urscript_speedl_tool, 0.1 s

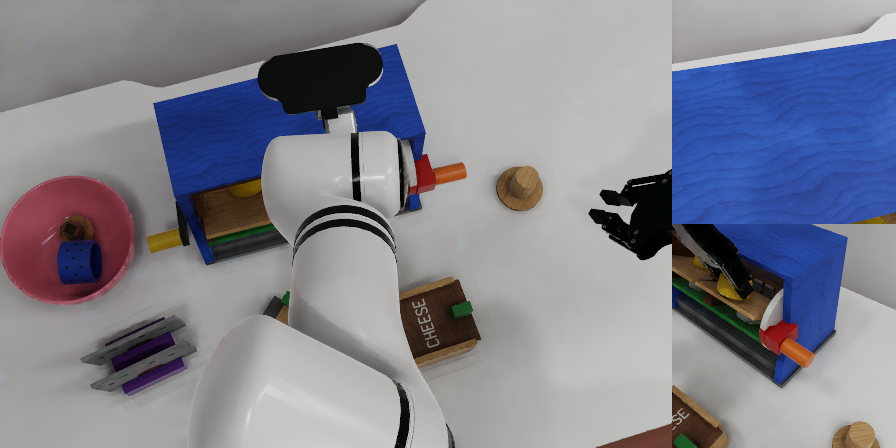R 271 775 254, -57 74 36, 54 1 84, 19. L 23 803 297, 5 94 35, 99 -10 12, 40. Camera 947, 0 96 29, 100 0 0

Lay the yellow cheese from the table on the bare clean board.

speedl(in_tool([0.000, 0.000, 0.000, 0.00, 0.00, 0.00]), a=5) # right
rq_move(172) # right
speedl(in_tool([0.006, 0.001, 0.005, -0.01, -0.02, 0.02]), a=5) # left
rq_move(41) # left
